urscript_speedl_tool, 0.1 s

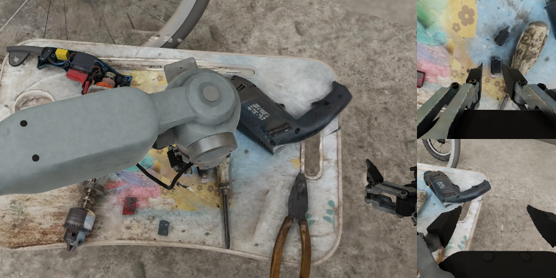R 273 812 295, -13 60 79, 99 1 16, 92. L -17 941 321, -2 100 9, 96 0 29, 28. Camera 960, 0 93 37, 100 0 0

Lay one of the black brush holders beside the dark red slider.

speedl(in_tool([0.000, 0.000, 0.000, 0.00, 0.00, 0.00]), a=5) # right
rq_move(0) # right
speedl(in_tool([-0.002, 0.000, 0.020, 0.00, 0.01, 0.02]), a=5) # left
rq_move(180) # left
